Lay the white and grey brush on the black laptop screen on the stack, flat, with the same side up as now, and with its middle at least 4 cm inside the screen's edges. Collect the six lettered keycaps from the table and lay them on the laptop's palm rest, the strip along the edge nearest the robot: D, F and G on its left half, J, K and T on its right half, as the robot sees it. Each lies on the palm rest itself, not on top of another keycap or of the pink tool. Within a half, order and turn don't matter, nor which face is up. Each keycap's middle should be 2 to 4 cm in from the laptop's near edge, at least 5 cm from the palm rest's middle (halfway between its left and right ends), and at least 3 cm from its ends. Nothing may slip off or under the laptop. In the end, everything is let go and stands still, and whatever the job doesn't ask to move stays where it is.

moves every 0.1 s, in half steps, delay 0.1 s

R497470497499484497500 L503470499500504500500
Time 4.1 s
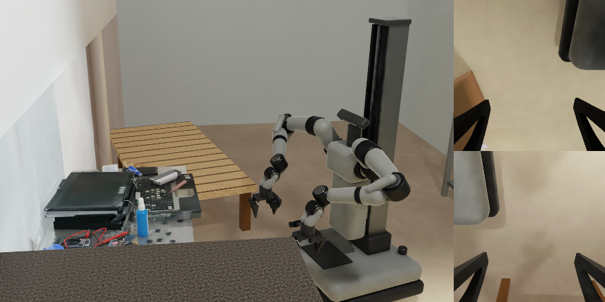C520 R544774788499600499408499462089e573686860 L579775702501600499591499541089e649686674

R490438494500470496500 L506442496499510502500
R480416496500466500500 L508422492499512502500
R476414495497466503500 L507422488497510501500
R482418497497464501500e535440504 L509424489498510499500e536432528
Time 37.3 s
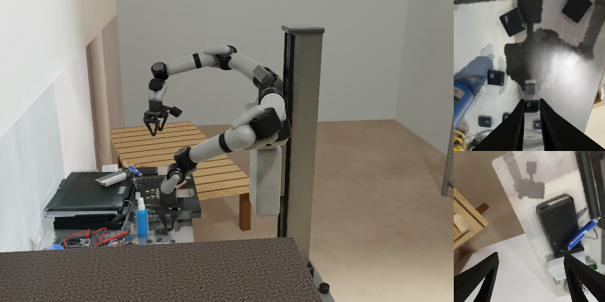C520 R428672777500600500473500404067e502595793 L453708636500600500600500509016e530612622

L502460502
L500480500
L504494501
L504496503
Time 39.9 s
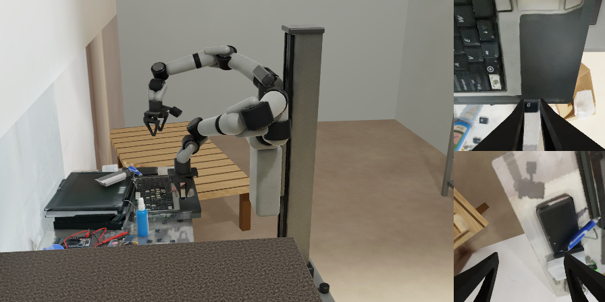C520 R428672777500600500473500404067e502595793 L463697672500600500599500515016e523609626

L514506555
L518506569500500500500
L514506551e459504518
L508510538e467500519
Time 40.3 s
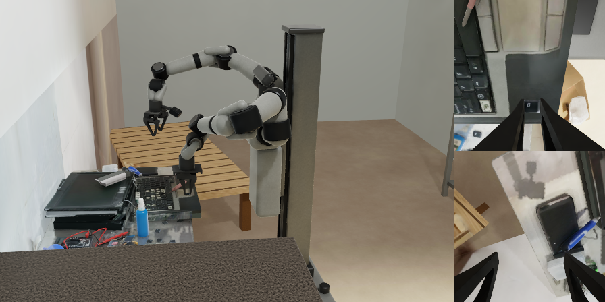C520 R428672776500600500473500404067e502595793 L466698682501600500599499517016e515612627

L504512527
L504514525
L505512521
L502506512e490490513
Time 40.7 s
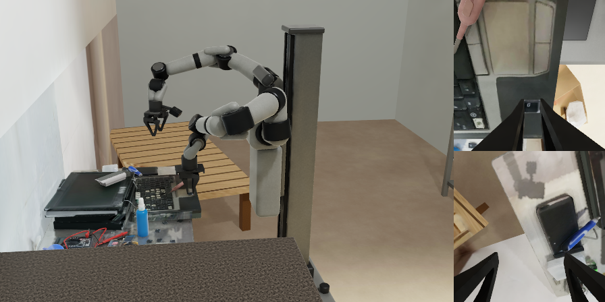C520 R428672776500600500473500404067e502595793 L468700688501600500599500517016e509613630

L499508506e494482513
L496508499
L496510501
L502512502
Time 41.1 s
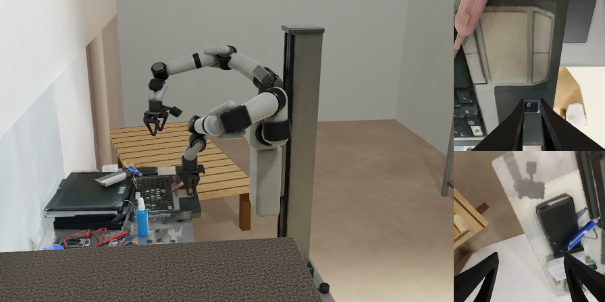C520 R428672776500600500473500404067e502595793 L468702689500600500599500517016e507613632

L504514503
L506516503e493494509
L504514501e497488510
L500504498
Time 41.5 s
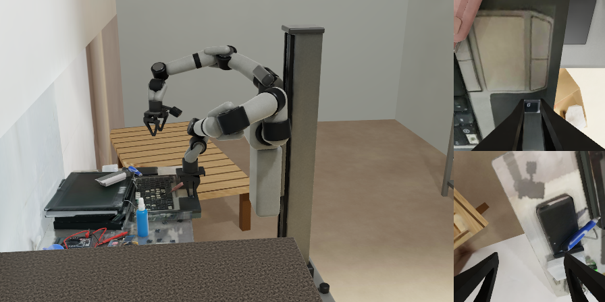C520 R428672776500600500473500404067e502595793 L469704690501600500598499517016e506613632

L494496499
L496498497
hold
hold
hold
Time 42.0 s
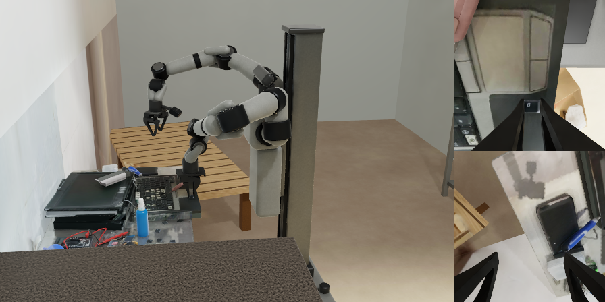C520 R428672776500600500473500404067e502595793 L468704690501600500599499517016e506613633

hold
hold
hold
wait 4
L500498500500500500514
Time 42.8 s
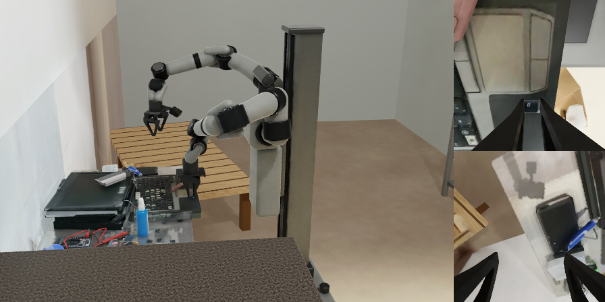C520 R428672776500600500473500404067e502595793 L468705690501600500599499517016e506612633

L500498500500500500508
hold
hold
hold
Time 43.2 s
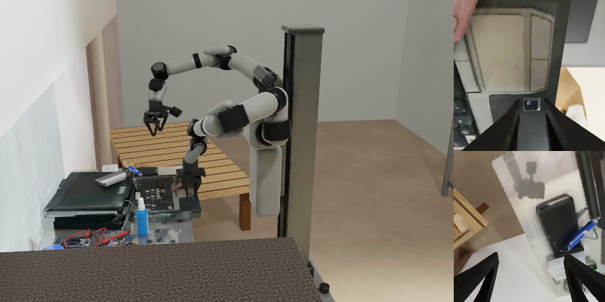C520 R428672776500600500473500404067e502595793 L468705690501600500599499517025e506612633

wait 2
L499486494
L498474488
L493468465
L491472442
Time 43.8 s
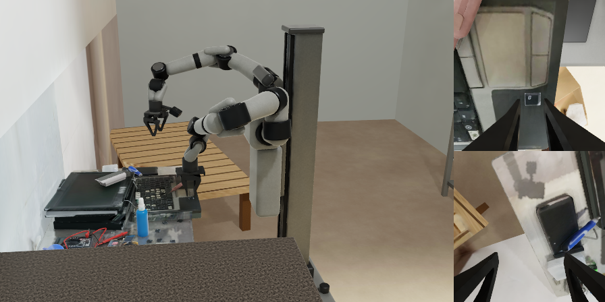C520 R428672776500600500473500404067e502595793 L468702689501600500599499516024e509610633

L489480426
L488484421
L487488423
L487490423500500502506
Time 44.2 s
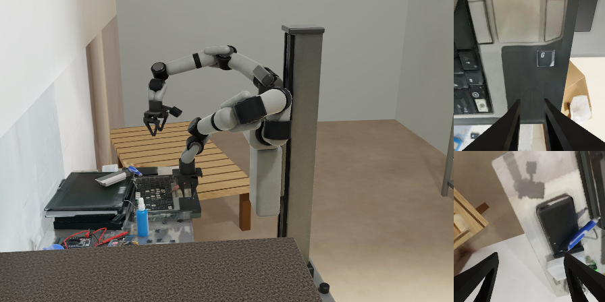C520 R428672776500600500473500404067e502595793 L466700676501600500599499515024e520605630

L489492424500500502506
L490494422
L490494422
L490496422500500500500
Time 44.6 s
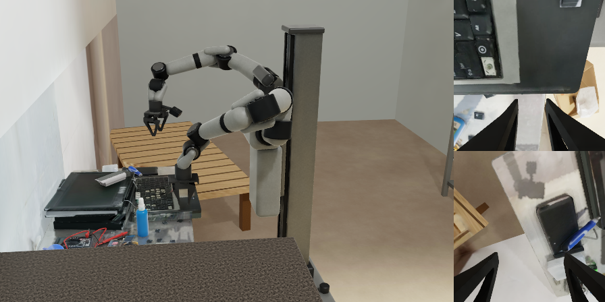C520 R428672776500600500473500404067e502595793 L463699662500600500599500515029e529603628

L492498422
L492500422
L492504422500500498500
L494506422
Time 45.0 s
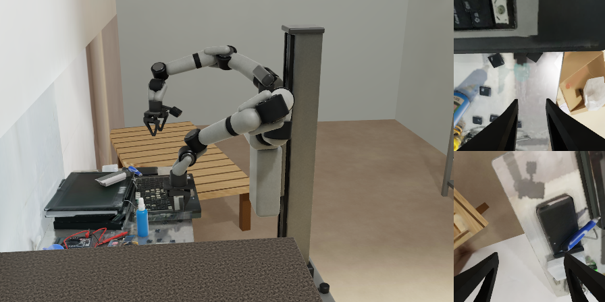C520 R428672776500600500473500404067e502595793 L460699648499600500599501513029e535603626

L497514425
L497518429
L496518435
L498510459
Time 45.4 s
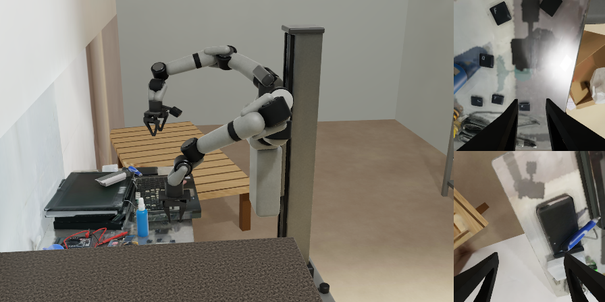C520 R428672776500600500473500404067e502595793 L459702633499600500599501513029e536605625

L496510471498500500500
L494512475
L494516471
L493512479
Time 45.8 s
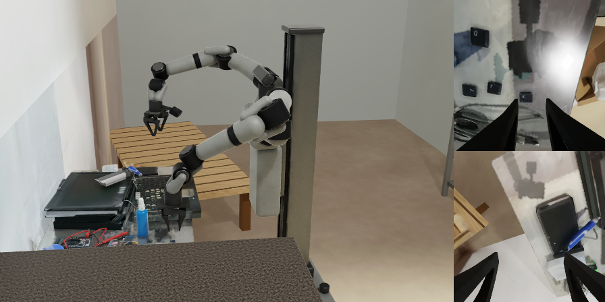C520 R428672776500600500473500404067e502595793 L459706627500600500599500514029e535607624

L494504489
L493504493
L493506495
L495508495
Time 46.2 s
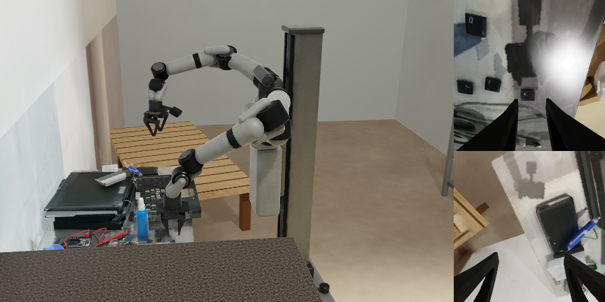C520 R428672776500600500473500404067e502595793 L458708624500600500599500514029e534608624

L494508497
L494506497
L495506495
L494504497
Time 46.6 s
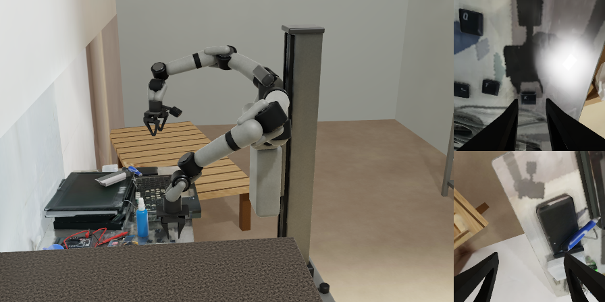C520 R428672776500600500473500404067e502595793 L458710624500600500599500514029e533609623

L494500497
L494498499
L494496499
L494496499
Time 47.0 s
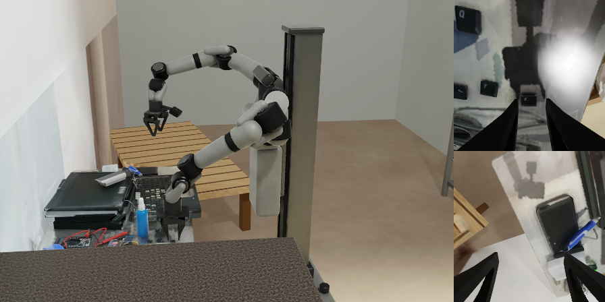C520 R428672776500600500473500404067e502595793 L458711623500600500599500514029e532609623

L494494499
L494494499
L496496499
hold
hold
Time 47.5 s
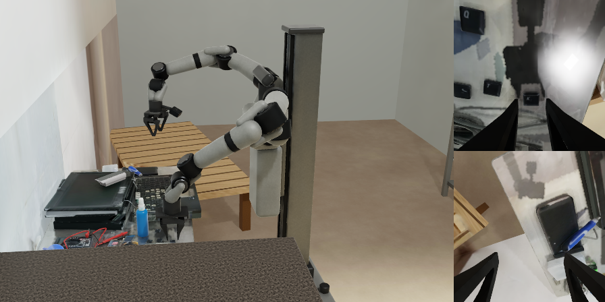C520 R428672776500600500473500404067e502595793 L457711623500600500599500514029e532609623

L500496500
L500496500
L500496502
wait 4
L500502498500502500500
L500508498
L498508498
L500508498
L500504500
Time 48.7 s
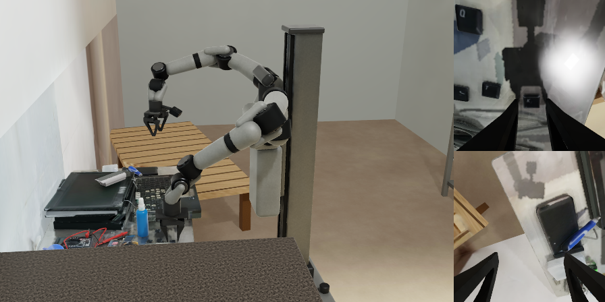C520 R428672776500600500473500404067e502595793 L457712623500600500599500513029e532610623

L500504500
L500504500500500500492
L500504500500500500492
L500502498500500500486
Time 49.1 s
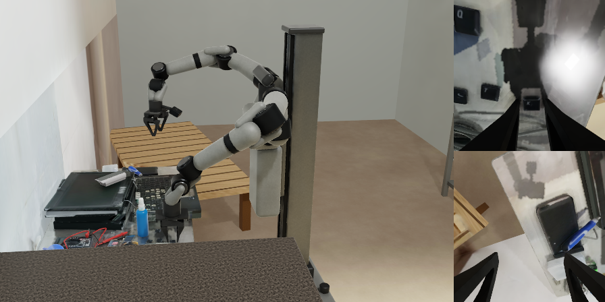C520 R428672776500600500473500404067e502595793 L457713623500600500599500513024e531610623

L502500500500500500492
L504488501
L504480499
L504464501
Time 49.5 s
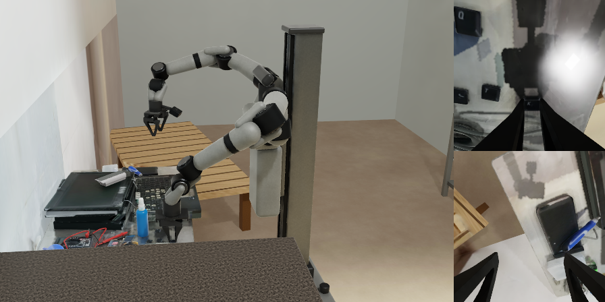C520 R428672776500600500473500404067e502595793 L457712624499600500599501513016e532610623

L505454495
L502444498
L502442500
L502460500
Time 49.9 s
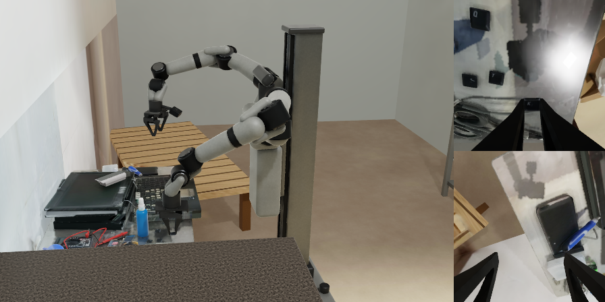C520 R428672776500600500473500404067e502595793 L458704623500600499599500513016e535607624

L502482500
L506498503
L506500503
L506500503
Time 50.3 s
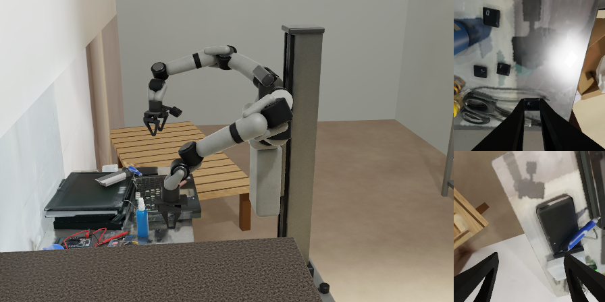C520 R428672776500600500473500404067e502595793 L457700623499600498599502512016e537606625

L506500503
L504500501
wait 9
L503494523500502500500
L505490545
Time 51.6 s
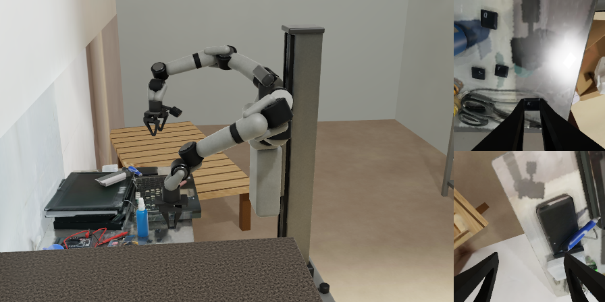C520 R428672776500600500473500404067e502595793 L457701624499600499599501513016e537606625

L508490566500506500500
L504486569500506502500
L503488561500506502500
L501488563500506502500
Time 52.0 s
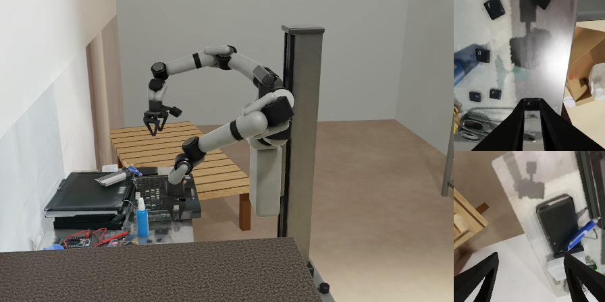C520 R428672776500600500473500404067e502595793 L460700635501600501599499510016e538604625

L500488565498506502500
L500490577498510502500
L500490577498510502500
L500492577500510502500
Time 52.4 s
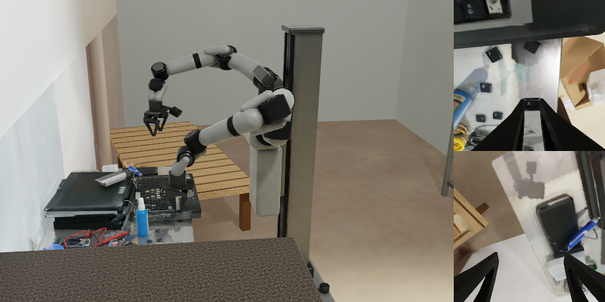C520 R428672776500600500473500404067e502595793 L461698649501600500600499506016e535603627

L499492575500510502500
L494490576498510502500
L492486580497510504500
L492486580499510504500e456502507
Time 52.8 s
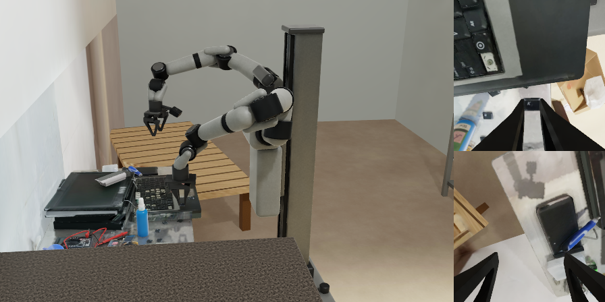C520 R428672776500600500473500404067e502595793 L462698663502600500600498501016e529603628

L494490578499510504500e454506509
L494496578500510502500
L500500581500510500500
L494494582500512502500
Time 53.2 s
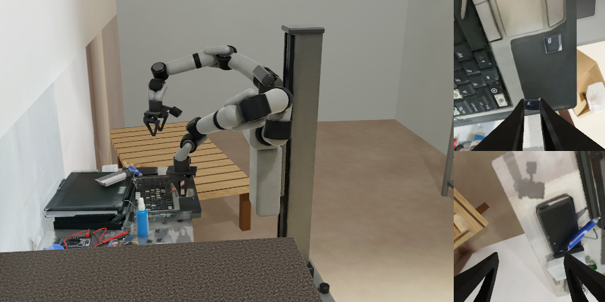C520 R428672776500600500473500404067e502595793 L462697678501600500600499495016e521603631

L496494580500512502500
L498496581500510502500
L497496583500510502500
L497496583500510502500
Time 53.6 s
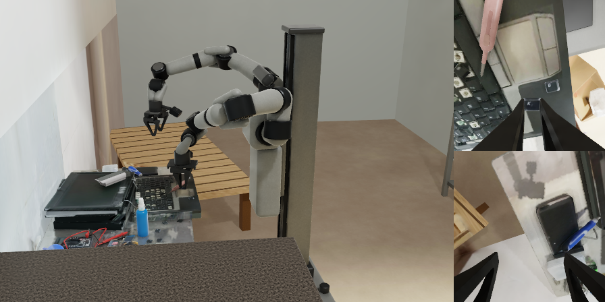C520 R428672776500600500473500404067e502595793 L461696693501600500599499489016e510605636

L498496581500510502500
L496496578500508502500
L496496580502508502500
L495496582502508502500
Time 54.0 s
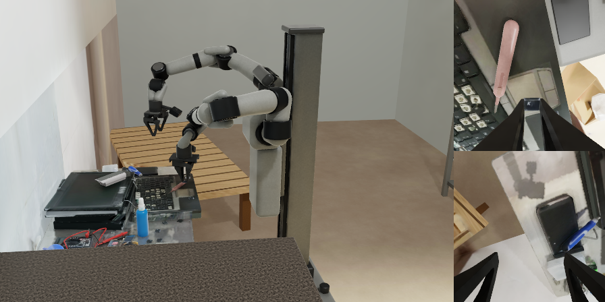C520 R428672776500600500473500404067e502595793 L462696708501600500599499484016e498608644

L498502581500506502500
L498506577500506502500
L502506567500506502500
L499500544
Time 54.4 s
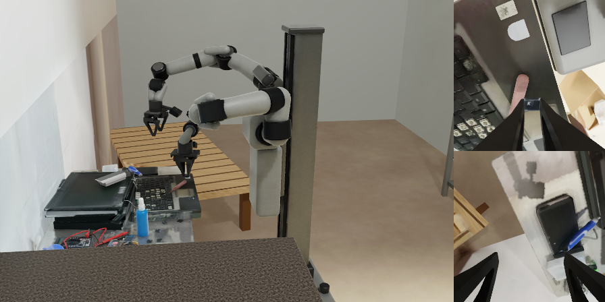C520 R428672776500600500473500404067e502595793 L462697722501600499598499480016e489613653

L497504534
L495510530
L497514530
L500508524
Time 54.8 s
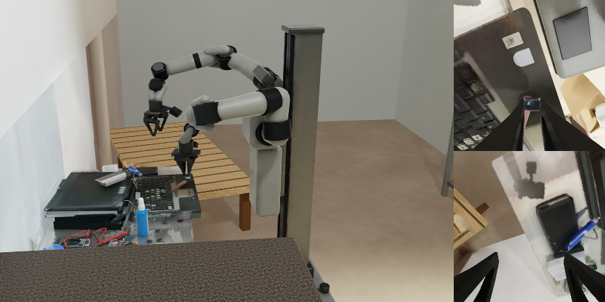C520 R428672776500600500473500404067e502595793 L462700728501600499598499480016e485616658

L498508516
L497508510
L495510507e498494512
L497508506e500492512
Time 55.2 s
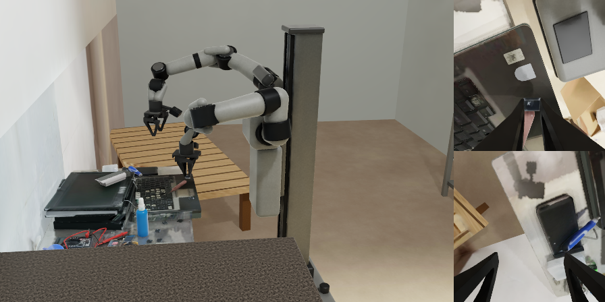C520 R428672776500600500473500404067e502595793 L462702731501600500598499480016e483618660

L497508504
L497506506
L497508504
L498504502
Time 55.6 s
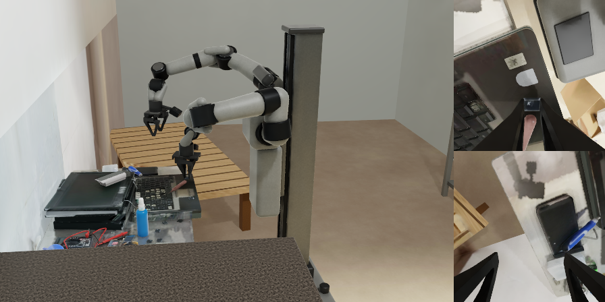C520 R428672776500600500473500404067e502595793 L462704731501600500598499480016e483618662

hold
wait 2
L498500500500502502508
L498498500500502502508
L498498500500500502506
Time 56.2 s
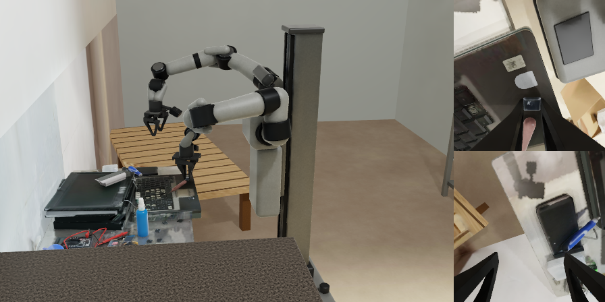C520 R428672776500600500473500404067e502595793 L462704731501600500598499480020e483619662

L498496502
hold
hold
L497486491
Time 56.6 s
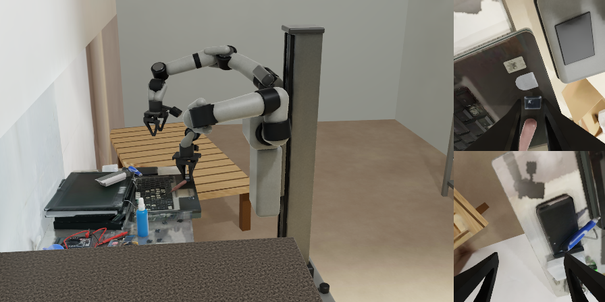C520 R428672776500600500473500404067e502595793 L462704732500600500598500479023e483618662

L496474485
L492470458498512502500
L483468439495522503500
L484480443493514503500
L482486443493516503505
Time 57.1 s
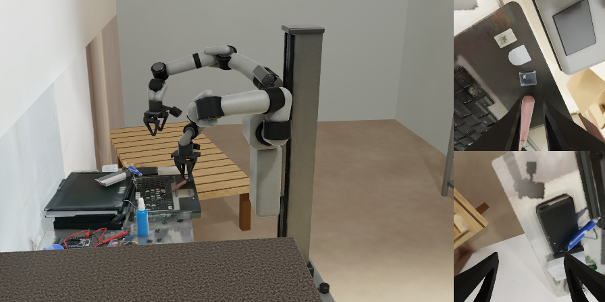C520 R428672776500600500473500404067e502595793 L461700724500600498596500471023e489610657

L485490437493526503505
L490492436494520501500
L481488438493522505500
L486492433493532505500
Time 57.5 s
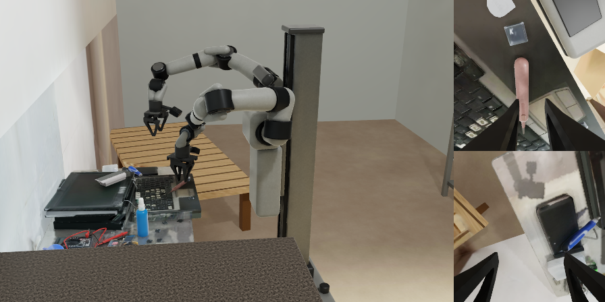C520 R428672776500600500473500404067e502595793 L458699714498600495590500456027e497604651

L488494421491536505500
L482490420491534507500
L483490427491534507500
L481492426493532507500
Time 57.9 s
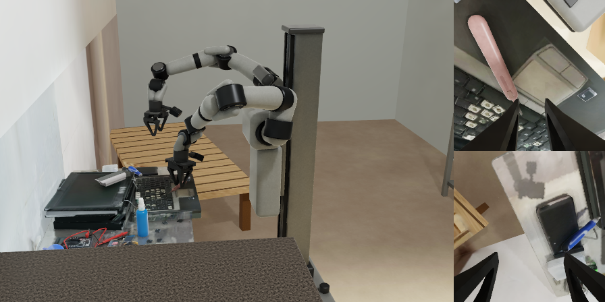C520 R428672776500600500473500404067e502595793 L456699701492599492575500434027e505599646

L481494424493534507500
L481494426493534509500
L481494428495534509500
L482494431497534510500e539502472
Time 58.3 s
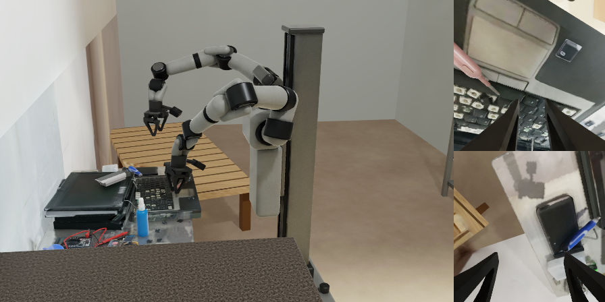C520 R428672776500600500473500404067e502595793 L453699688485598490555500417027e513598641

L483496429497534510500e537504471
L485498429497534510500
L487504425497534508500
L487504425497534508500
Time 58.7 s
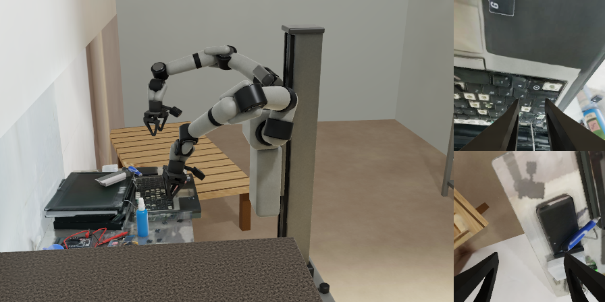C520 R428672776500600500473500404067e502595793 L449699675476597493531500405027e520598637

L483504423498532510500
L487508423499532508500
L494508445499518504500
L494510446500516502500
